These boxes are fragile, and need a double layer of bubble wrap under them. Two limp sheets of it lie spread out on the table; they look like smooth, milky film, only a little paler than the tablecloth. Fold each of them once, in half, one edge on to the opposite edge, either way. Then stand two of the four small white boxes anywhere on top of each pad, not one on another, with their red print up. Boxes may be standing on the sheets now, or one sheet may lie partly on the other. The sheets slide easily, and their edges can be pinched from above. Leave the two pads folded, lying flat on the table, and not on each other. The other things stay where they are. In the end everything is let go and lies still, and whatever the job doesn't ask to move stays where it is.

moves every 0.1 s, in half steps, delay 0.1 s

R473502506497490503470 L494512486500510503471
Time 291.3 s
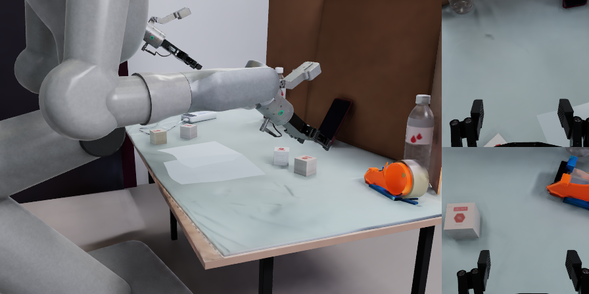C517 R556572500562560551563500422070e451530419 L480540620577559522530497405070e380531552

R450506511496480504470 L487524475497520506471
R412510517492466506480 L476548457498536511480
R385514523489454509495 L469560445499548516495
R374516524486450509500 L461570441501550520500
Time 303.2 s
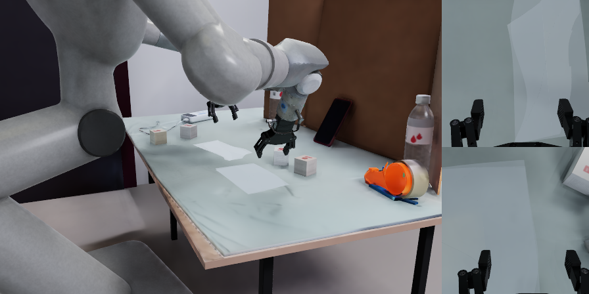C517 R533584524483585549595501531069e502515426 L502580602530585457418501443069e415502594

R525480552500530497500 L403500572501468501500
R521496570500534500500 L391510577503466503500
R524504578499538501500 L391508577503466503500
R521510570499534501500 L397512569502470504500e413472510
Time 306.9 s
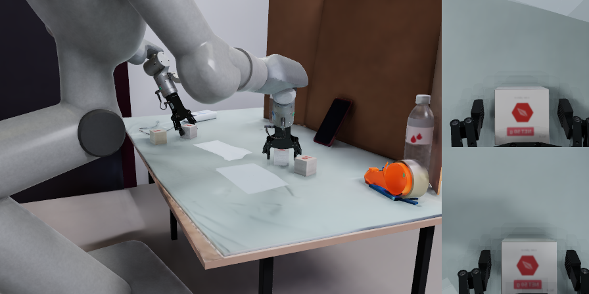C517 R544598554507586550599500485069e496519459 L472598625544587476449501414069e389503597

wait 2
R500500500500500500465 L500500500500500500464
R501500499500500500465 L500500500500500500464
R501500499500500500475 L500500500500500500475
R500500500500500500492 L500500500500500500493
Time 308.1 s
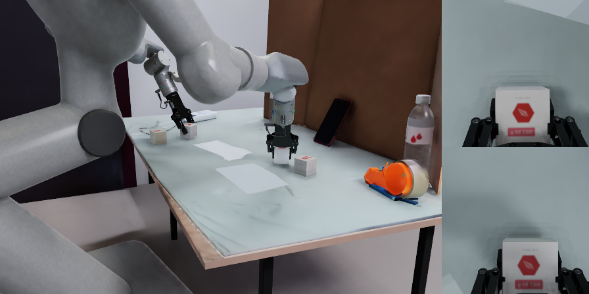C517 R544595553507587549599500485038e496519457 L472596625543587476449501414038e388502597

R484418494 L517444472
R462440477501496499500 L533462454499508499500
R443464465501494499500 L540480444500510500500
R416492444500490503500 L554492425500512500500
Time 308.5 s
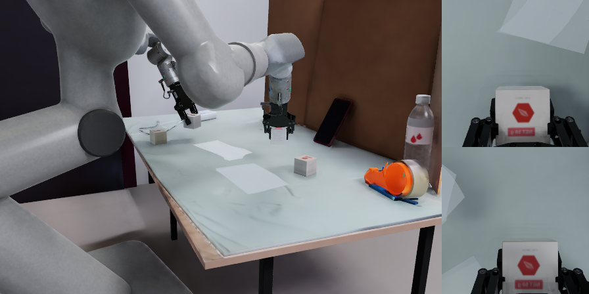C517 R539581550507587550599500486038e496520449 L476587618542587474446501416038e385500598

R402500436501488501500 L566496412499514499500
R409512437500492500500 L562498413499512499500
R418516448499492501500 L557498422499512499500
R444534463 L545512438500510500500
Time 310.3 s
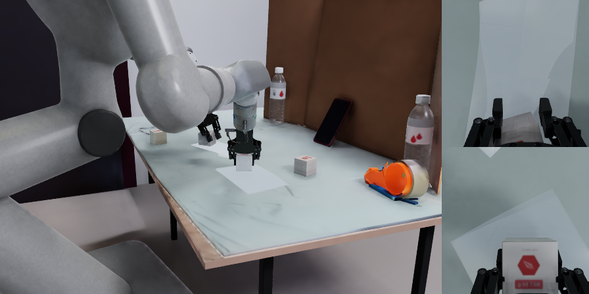C517 R515596535502587550600501494039e483527430 L495595593539587469436501424034e398509592

R500500500500498500531 L500500500500500500536
R501500499500500500523 L500500500500500500525
R500502497500500500506 L500500500500500500507
hold
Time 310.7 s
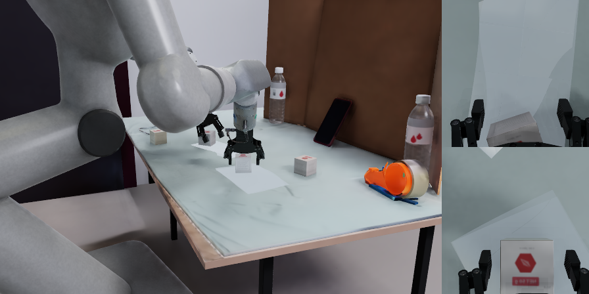C517 R515595535502587550600501495068e484527430 L494595593539587469436501423069e398509592

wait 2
R500480494 L496476504
R500458492 L492452506
R505436488501502499500 L481432515
R508424485501506499500 L470422519500504500500
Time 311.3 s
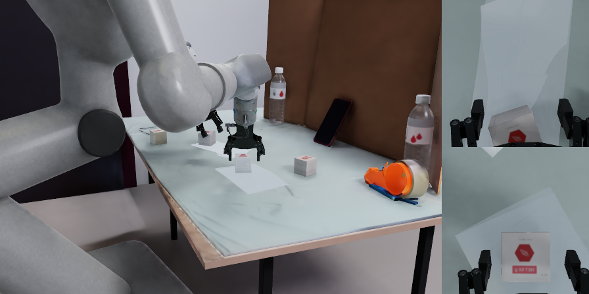C517 R515590533502587550600500495069e484527428 L493589594539587469436501423069e395507594

R530442487500518500500 L442446529500508500500
R551464492501530501500 L424472534500512500500
R569484495503542500500 L397496539501516501500
R578496500501548501500 L387500541501520501500
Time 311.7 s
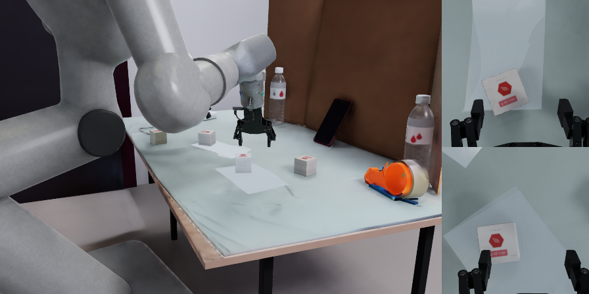C517 R524580530512587548598499478069e483527429 L481580600537586466430501429069e385500598

R584506500500552503500 L376506545500520503500
R589504500501556501500 L378506546500518503500
R575512500503550503500 L388514544500514503500
R558520501503542505500 L401518538500514503500
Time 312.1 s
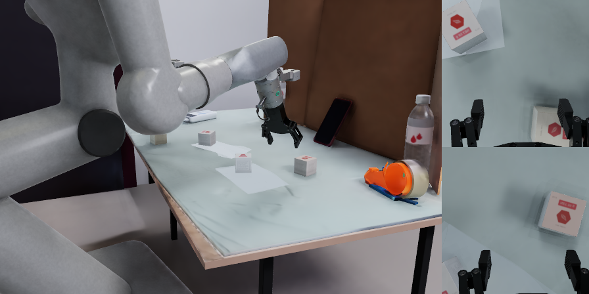C517 R543581529530586541582498444069e474531442 L458580608531587461420502440069e373492600

R545518503500530503500 L426522525500510503500
R537514504501522501500 L447522520500506503500
R526510504501514501500 L465518512
R519508503501512501500 L475514510500504500500
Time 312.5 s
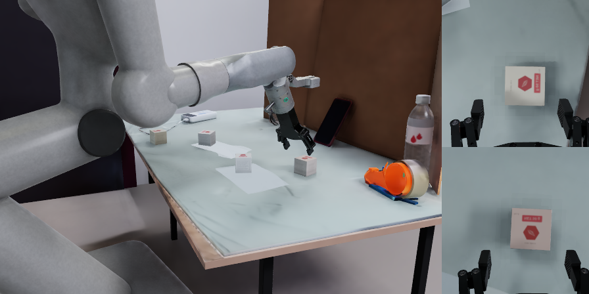C517 R552585528536587535569500428069e470531454 L444584613528587459416501446069e370489600

R510504504500506500500e509498502 L486508504
R503500503e510500492 L495504503
L500502500
hold
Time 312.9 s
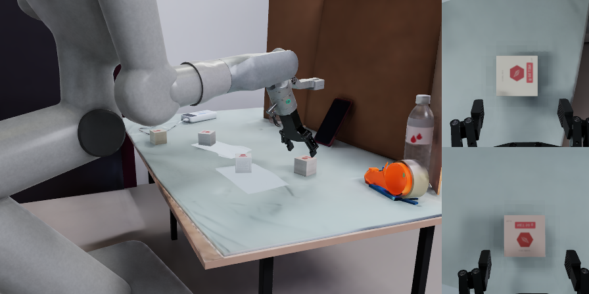C517 R554586529537587533566500425069e471530455 L442585614527587459415501447069e369489599

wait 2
R505520507 L511520488
R506538511 L519536479
R506540511 L520538475499502501500
R506522505 L511520488
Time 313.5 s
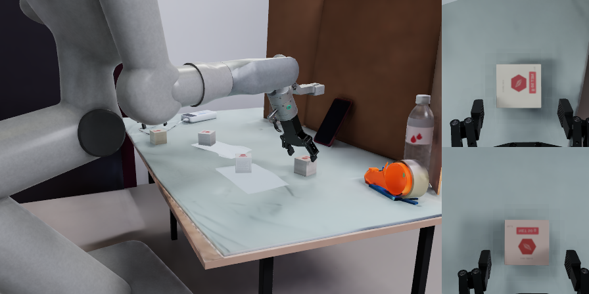C517 R555590530537587533567500425069e472530456 L444590611527587458415501448069e371492599

R506516505e518498492 L508516491
R509518508e522496490 L505518491
R511518502 L508520488
R509512505 L505518491
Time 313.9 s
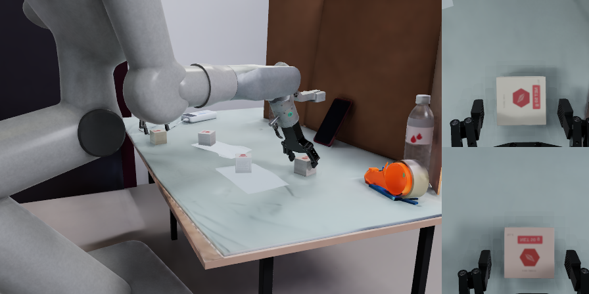C517 R556595531537587533566500425069e475529456 L446594609526587458414501448069e373495598

R506510505 L504514493
R505510507 L503512494e507496504
R502510507e518496489 L503512494e507496504
R502508507e519496488 L503510500
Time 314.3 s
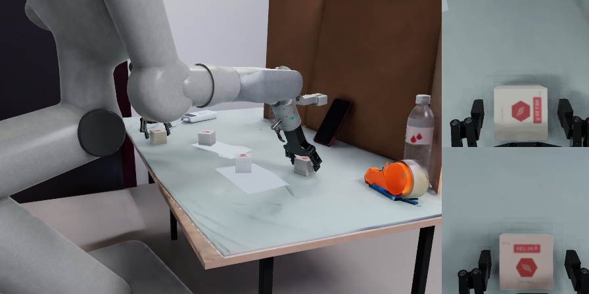C517 R557597532537587533566500425069e477529456 L446597607526587458415500448069e375496598

R508508500 L504510498
R503504503 L503506497
R500502503
hold
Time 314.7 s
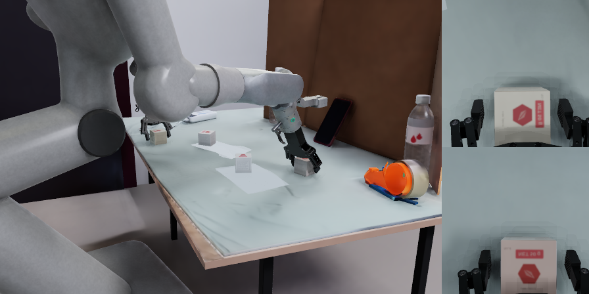C517 R558598532537587533566500425069e479528455 L447598607526587458415500448069e375496598

hold
hold
R500500503503500500465 L500500500500500500464
R499500501501500499465 L501500499500500500464
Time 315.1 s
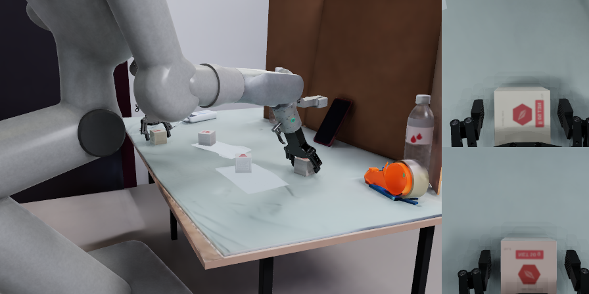C517 R558598533537587533566500425064e479528455 L447598607526587458415500448064e375496598

R499502499500500500475 L501500499500500500475
R499500499500500500492 L500500500500500500492
R500500500500500500493 L500500500500500500495
R500500500500500500493 L500500500500500500495
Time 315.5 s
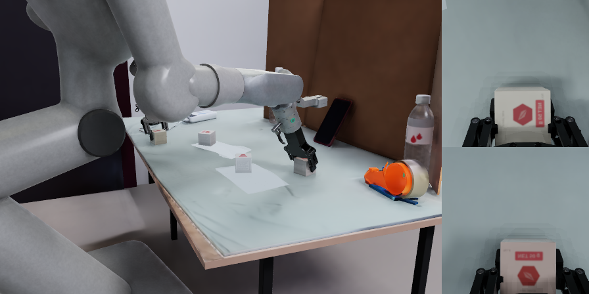C517 R558598533538586533566500425041e479528455 L447598607526587458415500448038e375495598

R500500500500500500493 L500500500500500500495
R500480500 L500472500500500500505
R500458500 L500446500
R500434500 L508424500
R499424499501498499490 L517416493501498499500
R482434490501484499490e520502451 L549438482501492499500
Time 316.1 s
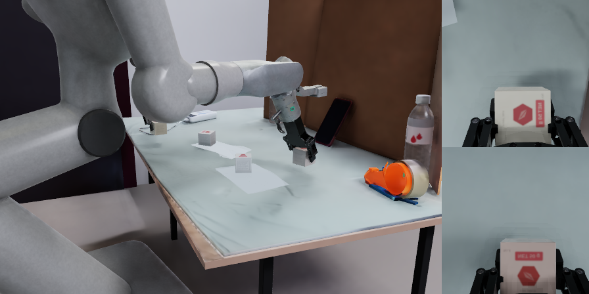C517 R557589533537587533567500426041e479528453 L448587606526587458415500447038e372491600

R468448479501474499490e531500420 L568466472500490500500
R454478461497464497490 L599484452499488499500
R441494461499458499490 L619490446500486497500
R432502453499452499490 L631492441500484494500
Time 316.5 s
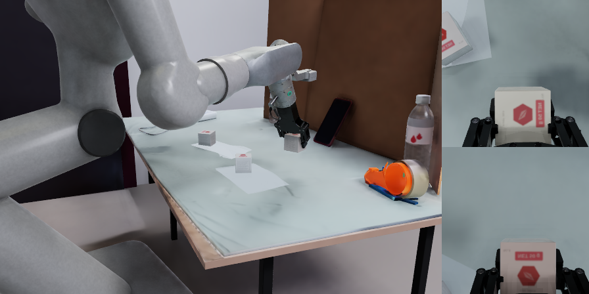C517 R548581529528586542581502441041e484527439 L463582600529588461420500439038e376493600

R428500449500446497490 L631494441498484496500
R431502448497448497490 L631494438499484499500
R435504450497452497490 L631494441499484499500
R448514462498462496504 L615496447500486497500
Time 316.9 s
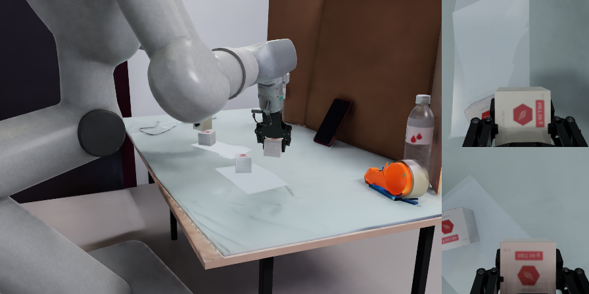C517 R532581520511586549597502475041e491520418 L489581588534587466429500430038e391502597

R460526467497470497500 L600502455500488497500
R474540482499480499490 L569526468499492499500
R491550489499490499490 L548546479499494499500
R497548495500496500504 L522556490
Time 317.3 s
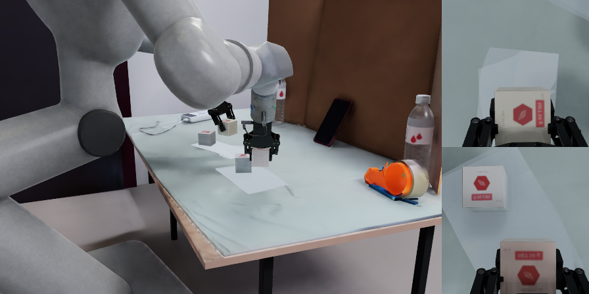C517 R525587515503586550600500494041e494515410 L506585581538587468435501424038e404508592

R499540499 L508554494
R501532499500500500490 L499544499
R501524499 L499530499
R501512501499502499504 L500514500
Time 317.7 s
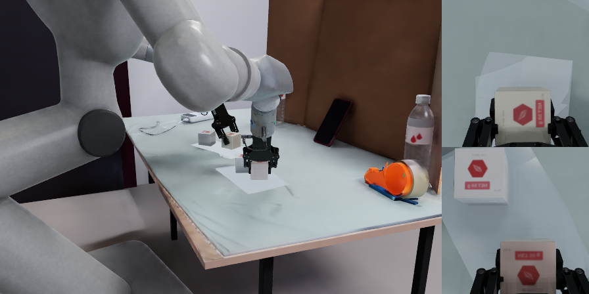C517 R525595515502586550600501495041e494516411 L508594580539587469436501423038e409512589

L500506500
R501500501500500500490
hold
hold
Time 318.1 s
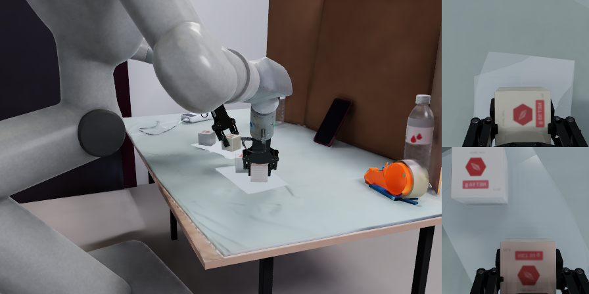C517 R524596515502587550600501495041e493516412 L509595580539587469436501423038e409512588

hold
hold
R503500500501500499530 L500500500500500500532
R500500500500500500530 L500500500500500500532
R499500499500500500522 L500500500500500500522
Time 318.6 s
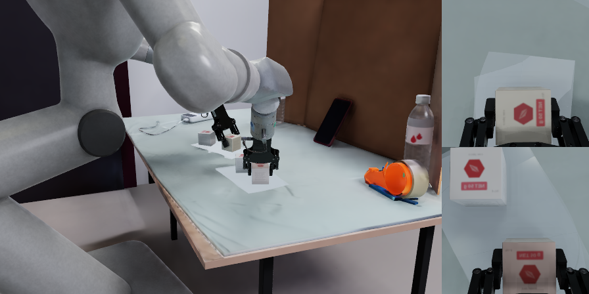C517 R525596515502586550600500495055e493516412 L509596580539587468436501423056e409512588

R499500501500500500506 L500500500500500500506
hold
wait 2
R500478494 L495476503
R499456489 L490452508
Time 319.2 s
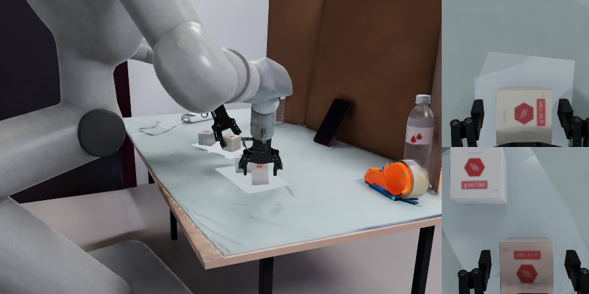C517 R525595515502587550600500495069e493516411 L508595580539587469436501424069e408511589

R500426476 L480426519
R497410465 L469410529
R499420450 L447424550
R497438438 L430444563
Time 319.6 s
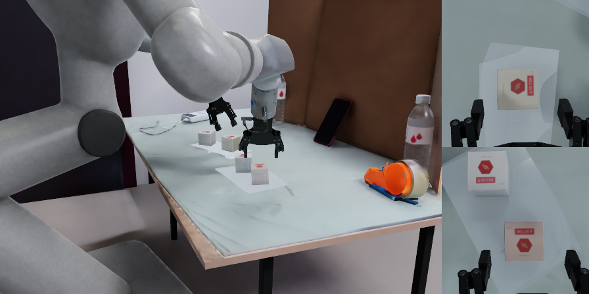C517 R525580509502586550600500495069e494510404 L503581583539587468435501424069e401507594

R496460442 L421464566
R495474455 L424470564
R494484471 L440478548
R496488478 L455482538
